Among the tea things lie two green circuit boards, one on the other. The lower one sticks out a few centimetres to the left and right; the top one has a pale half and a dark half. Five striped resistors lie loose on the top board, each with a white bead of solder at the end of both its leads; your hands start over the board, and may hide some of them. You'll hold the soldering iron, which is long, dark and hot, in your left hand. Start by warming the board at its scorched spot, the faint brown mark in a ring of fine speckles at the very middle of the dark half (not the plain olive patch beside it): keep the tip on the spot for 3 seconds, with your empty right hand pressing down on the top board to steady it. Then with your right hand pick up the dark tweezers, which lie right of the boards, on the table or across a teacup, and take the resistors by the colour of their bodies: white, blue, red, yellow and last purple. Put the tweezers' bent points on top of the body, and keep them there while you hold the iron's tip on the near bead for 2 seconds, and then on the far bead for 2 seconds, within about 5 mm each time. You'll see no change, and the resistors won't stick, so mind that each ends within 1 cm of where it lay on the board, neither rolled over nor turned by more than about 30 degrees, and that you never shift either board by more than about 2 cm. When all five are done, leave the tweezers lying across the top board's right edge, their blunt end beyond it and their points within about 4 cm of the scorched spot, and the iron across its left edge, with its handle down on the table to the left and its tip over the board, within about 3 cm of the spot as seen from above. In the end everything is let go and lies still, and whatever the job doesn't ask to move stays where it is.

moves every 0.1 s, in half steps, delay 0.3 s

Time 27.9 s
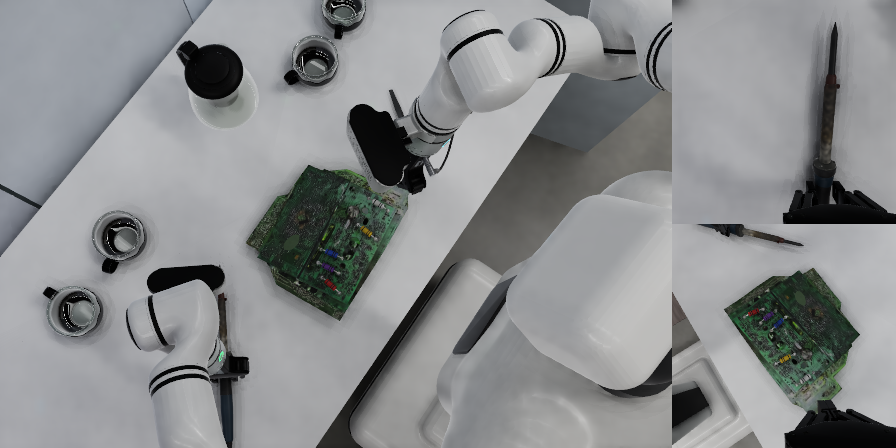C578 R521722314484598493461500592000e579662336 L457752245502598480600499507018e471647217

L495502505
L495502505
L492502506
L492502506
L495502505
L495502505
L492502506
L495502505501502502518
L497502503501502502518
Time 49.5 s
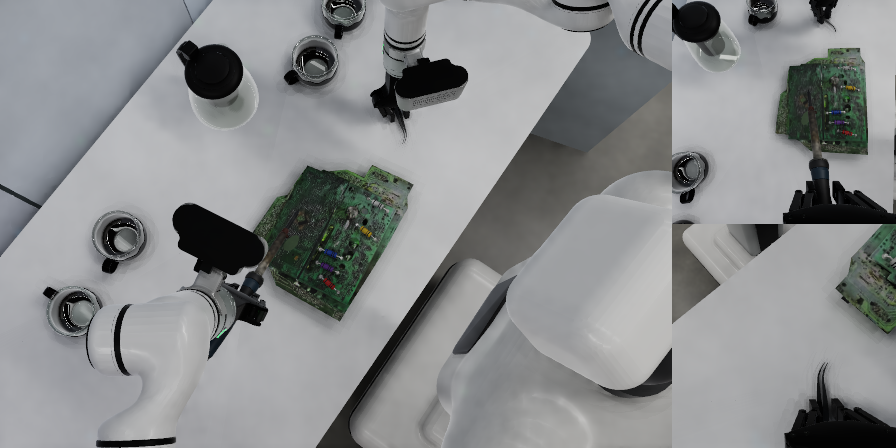C578 R527754351504598483403500475017e565648344 L470711272511597520589500455019e462626203

R500500500500500500482
R500500500500500500493
R500500500500500500495
R500500500500500500495
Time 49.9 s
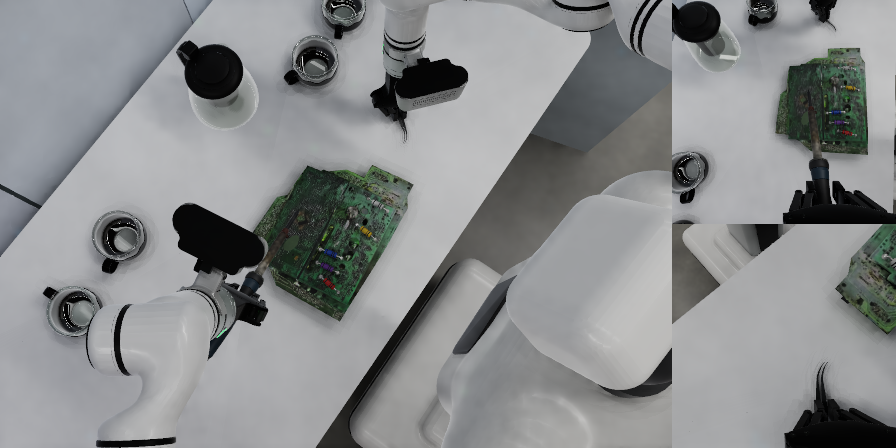C578 R527754351504598483403500475006e566648344 L470711272511597520589500455019e462626203

R500500500500500500495
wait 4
R500488500
R500476500
R501454502
R503436505
R503456507
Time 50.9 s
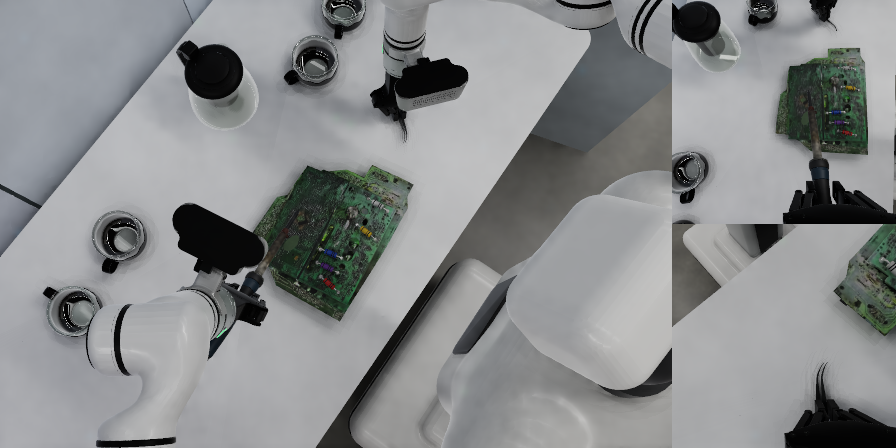C578 R526751350504598483403500475006e567647346 L470711272511597520589500455019e462626203

R501454504502504500495 L508500500
R501440496500506498495 L514500501
R500448492502514500495 L533500501
R502468484504524501495 L545502502
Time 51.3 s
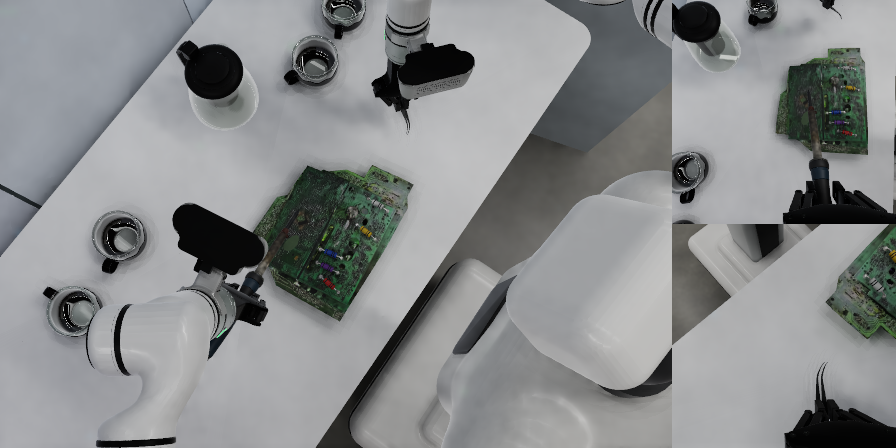C578 R527741350505598483403500476006e572643350 L470711272510597520590500455019e462626203

R506486473502530499495 L555500503
R506494473504536499495 L555500503
R503498468504536499495 L557500503
R504500466504536499495 L557502503
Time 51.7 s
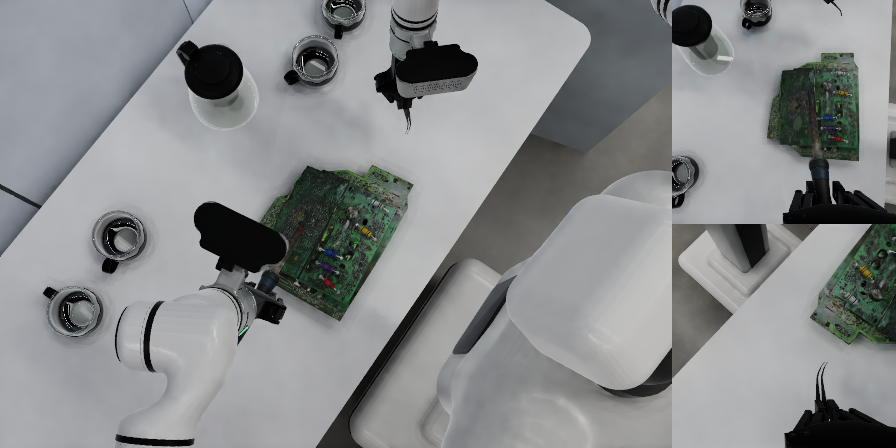C578 R527733346503599484400501493006e576641353 L478711273510597521590500456019e462627204

R502502464504536499495 L557502503
R504506458502534499495e514530485 L557500503
R502506457502534499495e510534482 L557500503
R501504453502534500495 L557500503e509522531
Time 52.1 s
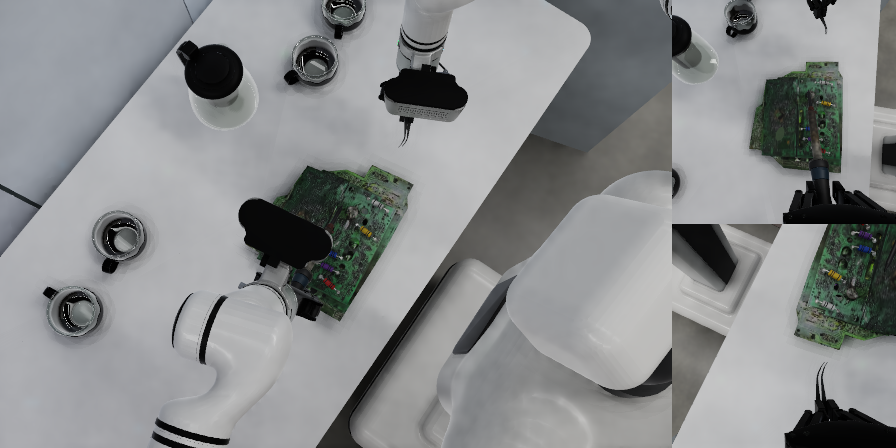C578 R528733340499599488402502522006e580644353 L489711274510597521590500456019e463628207

R499502452502534500495 L549504503e510526529
R500504455502536499495 L544508504
R499504452504534499495 L527516500
R497504450504534499495 L515524499
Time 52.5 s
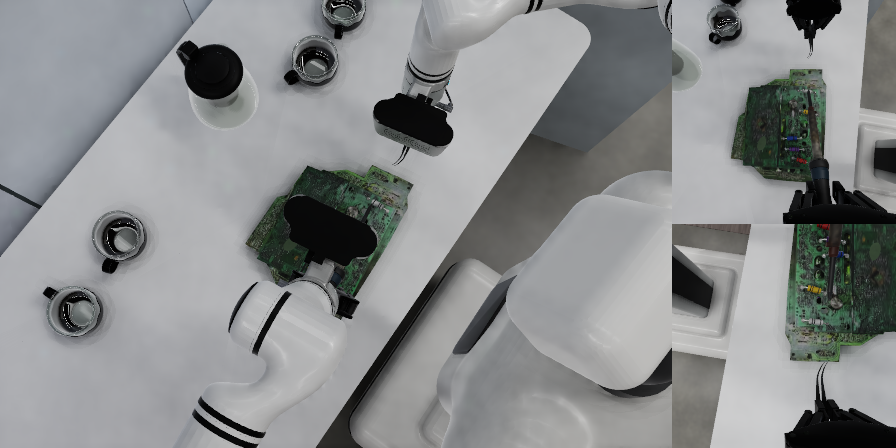C578 R528733331497600491412502548006e582649350 L500711274510597520590500456019e464631212

R498504467500518500495 L504516499
R497504470500514500495 L503516497
R497504470502522499495 L500520498
R496504466500518500495 L503520497
